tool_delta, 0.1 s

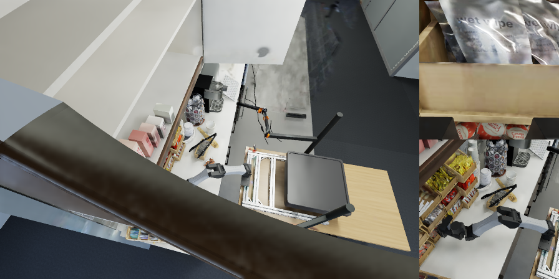R -389 1447 509, -97 6 22, 22 0 98, 24. Camera 1719, 0 84 54, 100 0 0

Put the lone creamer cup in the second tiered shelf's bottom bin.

R491499509501500500494
